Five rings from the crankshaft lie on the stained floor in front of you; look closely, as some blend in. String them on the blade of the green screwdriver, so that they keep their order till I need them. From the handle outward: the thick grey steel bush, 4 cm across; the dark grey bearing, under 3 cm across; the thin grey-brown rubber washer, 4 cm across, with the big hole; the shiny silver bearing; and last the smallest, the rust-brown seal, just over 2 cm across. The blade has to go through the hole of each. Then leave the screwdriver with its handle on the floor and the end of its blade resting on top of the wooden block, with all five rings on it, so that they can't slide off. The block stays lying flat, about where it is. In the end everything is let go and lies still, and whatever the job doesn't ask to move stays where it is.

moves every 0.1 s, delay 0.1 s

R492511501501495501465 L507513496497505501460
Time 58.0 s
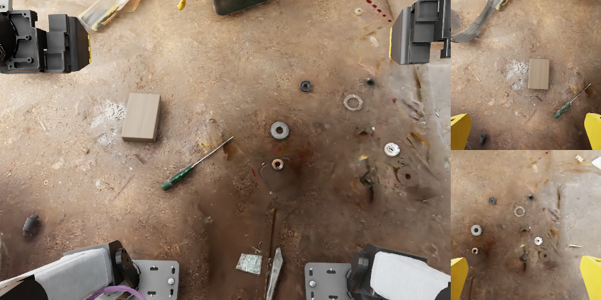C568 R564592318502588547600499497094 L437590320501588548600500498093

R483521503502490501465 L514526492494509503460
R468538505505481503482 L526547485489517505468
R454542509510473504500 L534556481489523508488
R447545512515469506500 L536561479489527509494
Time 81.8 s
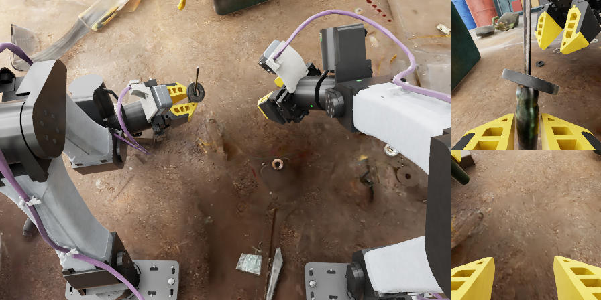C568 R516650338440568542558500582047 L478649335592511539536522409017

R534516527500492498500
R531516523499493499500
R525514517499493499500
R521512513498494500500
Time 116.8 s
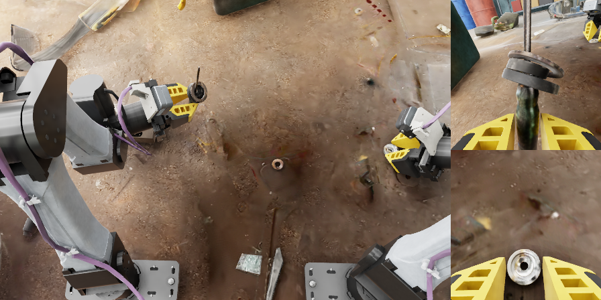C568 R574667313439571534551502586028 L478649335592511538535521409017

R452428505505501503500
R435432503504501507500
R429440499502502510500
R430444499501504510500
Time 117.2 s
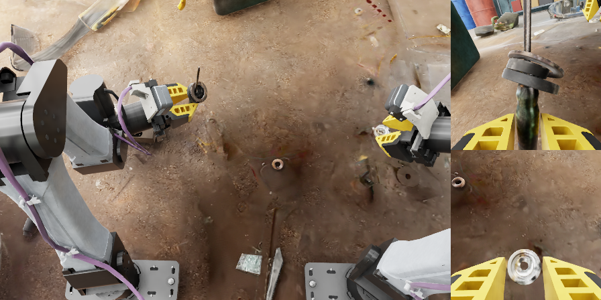C568 R561647315439569539548493587028 L478649335592511538535521409017

R433443502502505510500
R435442504503506510500
R438442508504506509500
R439442510505507509500
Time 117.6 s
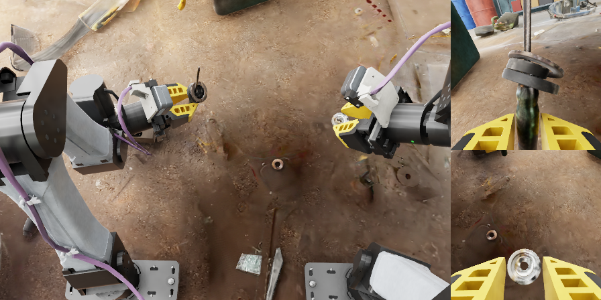C568 R541633313435565539547494588028 L478649335592511538535521409017

R440441512506508509500
R443438515507509507500
R445433520510510506500
R446426524513512506500
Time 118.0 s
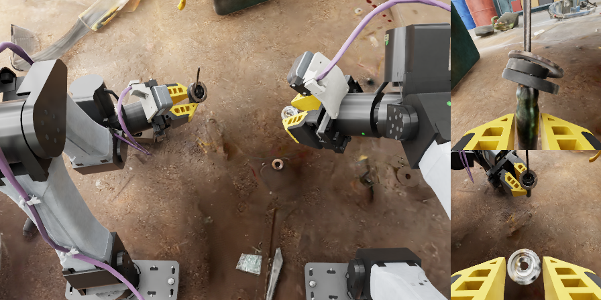C568 R516620311428561535544500590028 L478649335592511538535521409017

R447427530515512507500
R448431534514513507500
R452448542512513506500
R455464545511512506500
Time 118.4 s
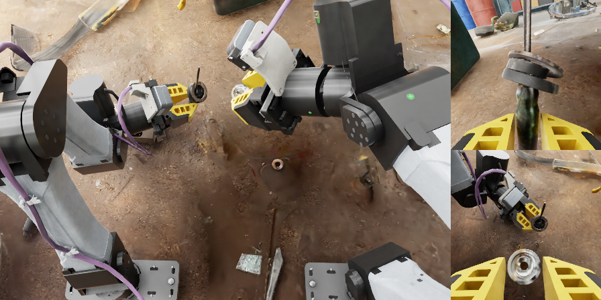C568 R498607314428559537544498590028 L478649335592511538535521409017

R466481542512511506500
R474489538513510507500
R480488532515508508500
R483492527514507508500
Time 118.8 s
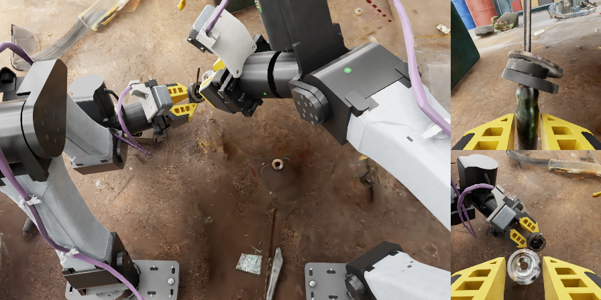C568 R488611321431560539548498588028 L478649335592511538535521409017

R485491522512506507500
R486487520512505507500
R488479518512505507500
R491476516512504507500
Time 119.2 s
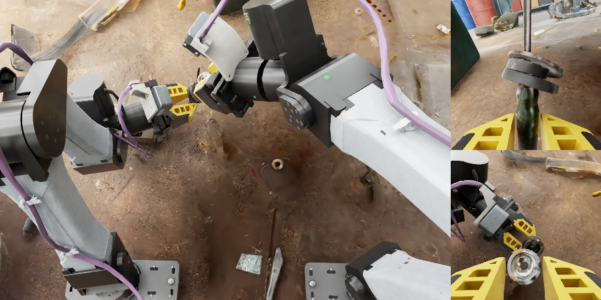C568 R486616324431560541550497587028 L478649335592511538535521409017

R492475514512504506500
R492476513511504506500
R493478512510504506500
R493478512510504506500
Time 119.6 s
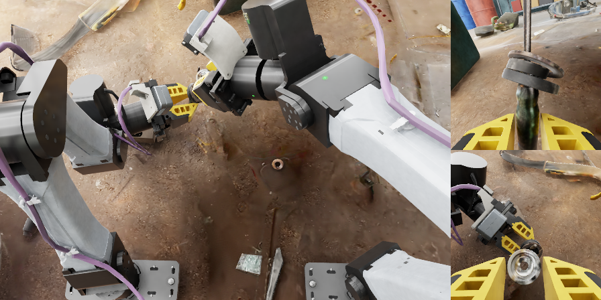C568 R486615325431558543550496586028 L478649335592511538535521409017

R494479511509503505500
R495482509508503505500
R496482508508502505500
R496482508507501505500
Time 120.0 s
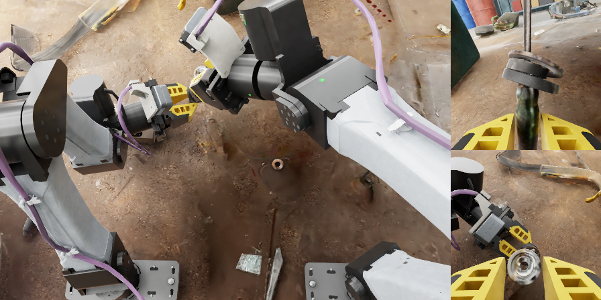C568 R485615326432557546552495585028 L478649335592511539536520409017

R497482507507500504500
R497483506507500504500
R497483506506500504500
R497484505506500503500
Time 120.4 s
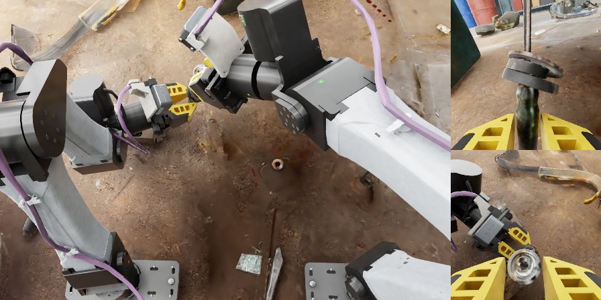C568 R485614326431556547553494585028 L478649335591511539536520409017

R498486504505500503500 L501500498
R501494500 L501499498
R503503495497499498500
R503507494496499497500
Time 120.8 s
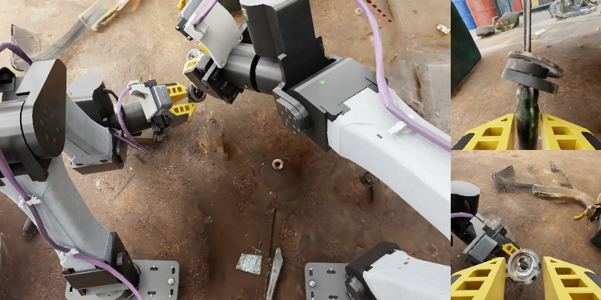C568 R483608329429547552554489584028 L478649335592511539536523409017

R503508495495499497500
R503508495495499497500
R503508495496499497500
R501507495497499498500
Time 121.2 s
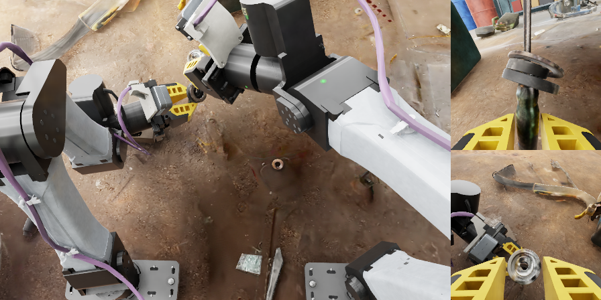C568 R483609329429549551554490584028 L478649335592511539536523409017

R500506496
R500503498
R500502499
hold
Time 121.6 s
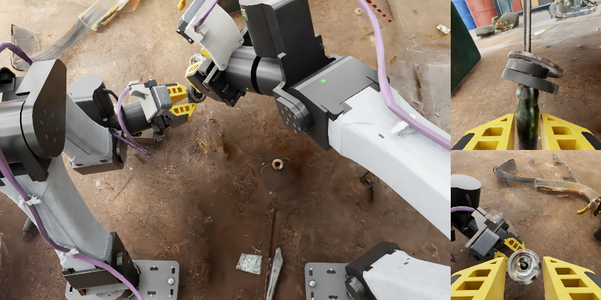C568 R484610328430551550553491584028 L478649335592511539536522409017

hold
hold
R499503500499500500500
R499505500
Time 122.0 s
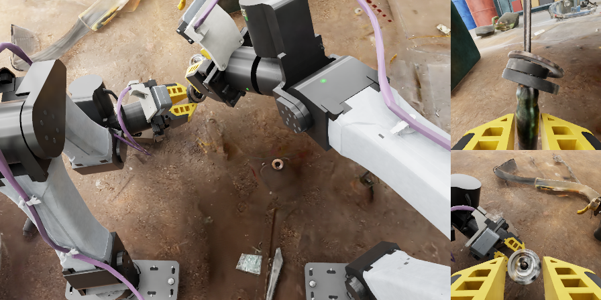C568 R484610328430551550553491584028 L478649335592511539536522409017

R499507501498500499500
R499509502
R499511502497500498500
R498512502497500498500
R498513502497500498500
R498514503497500498500
R498515503496500498500
R498516503496500497500
R498517503496500497500
R498518503496500497500
R498517503496500497500
R498516503496500498500
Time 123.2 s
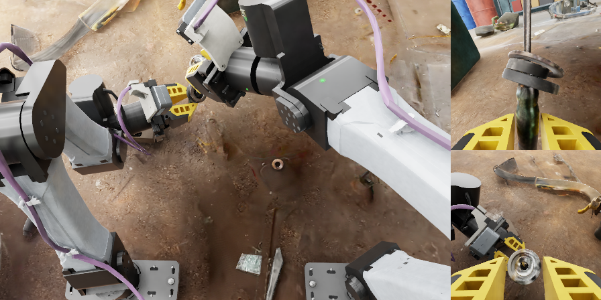C568 R484611328430551550553491584028 L478649335592511538536521409017

R498516503496500498500
R498515503496500498500
R498515503496500498500
R498513502497500498500
R499507501
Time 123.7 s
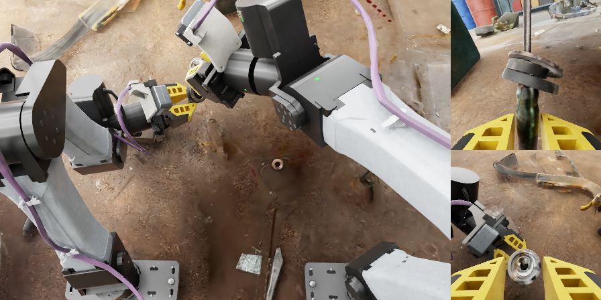C568 R483613329431554548553493585028 L478649335592511538536521409017

R500502500
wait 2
R500505501499500499500
R499509502498500499500
R499515503496500498500
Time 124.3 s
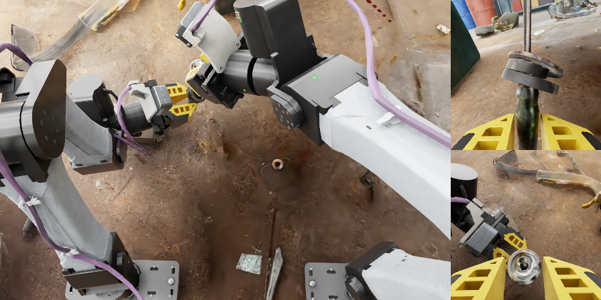C568 R483615329431555547553493585028 L478649335592511538536521409017

R498519503495500497500
R497521503496500498500
R496522503
R496523504
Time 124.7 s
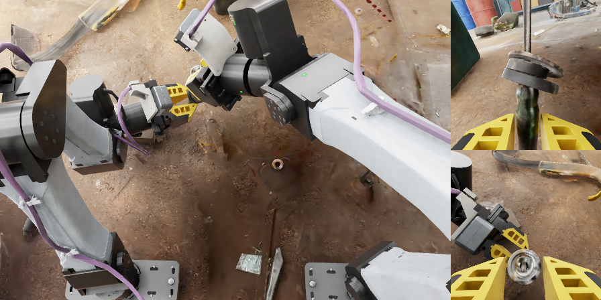C568 R482620330432558545552496585028 L478649335592511538535522409017

R496525504
R496524505
R496522504
R497518503
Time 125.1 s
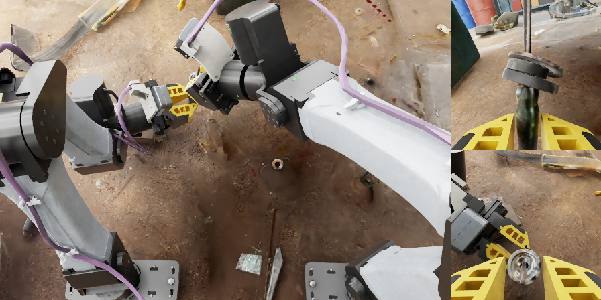C568 R481626331432559544552497586028 L478649335592511538536521409017

R498513503
R499509502
R500506501
R500505501
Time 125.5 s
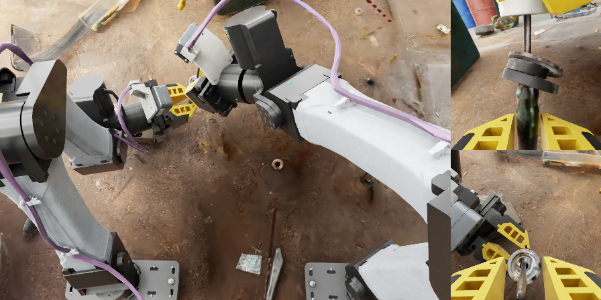C568 R481629332432559543551497586028 L478649335592511538536520409017

R501505501
R501505501
R501504501
R501503501
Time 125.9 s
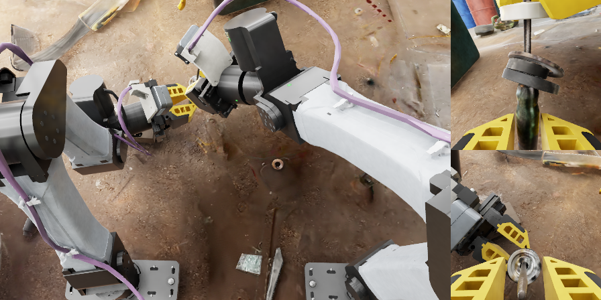C568 R480630332432558544551496586028 L478649335592511538536520409017

R501502501
R501502501
hold
hold
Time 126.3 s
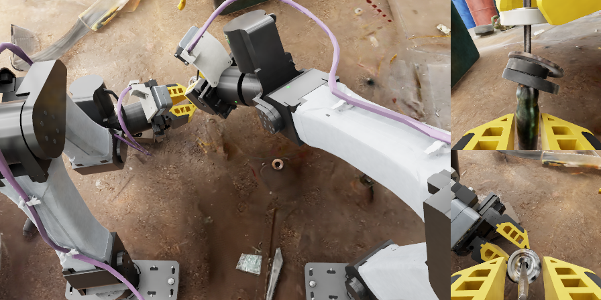C568 R480630332432558544552496585028 L478649335592511538536520409017

R501501500500501499516
R501501500500500499516
R500501500500500500511
R500500499
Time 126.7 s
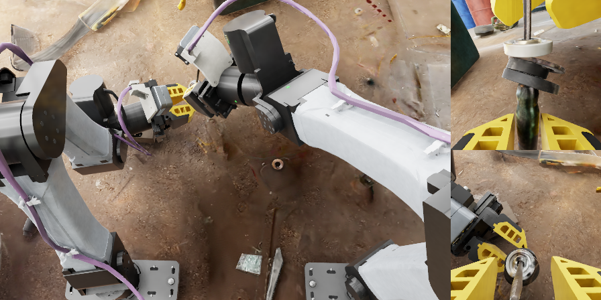C568 R481630332433559546553495585043 L478649334592511538536521409017

hold
hold
R511499492
R523499485
R542505473499499499500
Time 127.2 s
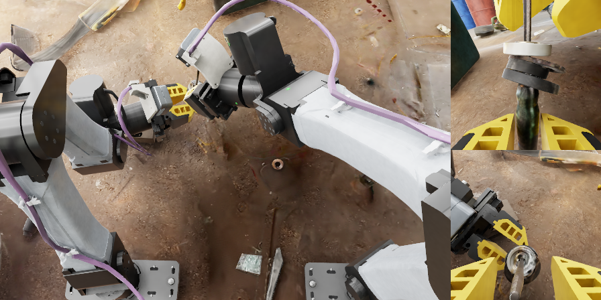C568 R482633331434560545553496585043 L478649335592511538535521409017

R555501466
R556513464500497498500
R550529463497495496500
R541540465494494495500
